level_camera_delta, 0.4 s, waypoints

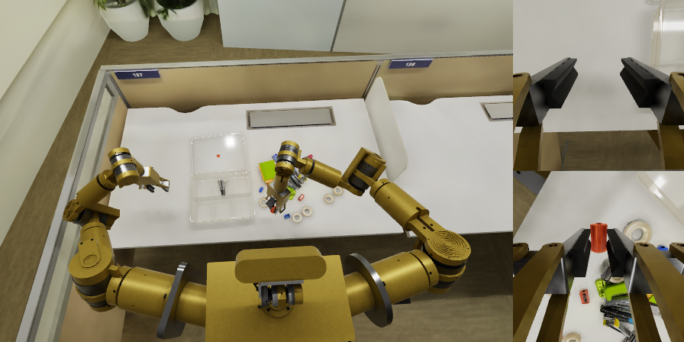R 72 1171 427, -4 100 0, -69 -3 73, 18. L -427 1114 496, 0 99 13, 100 -1 4, 50. Camera 1266, 0 89 47, 100 1 0

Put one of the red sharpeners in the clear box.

R344503554498540538482 L500500500500500500501
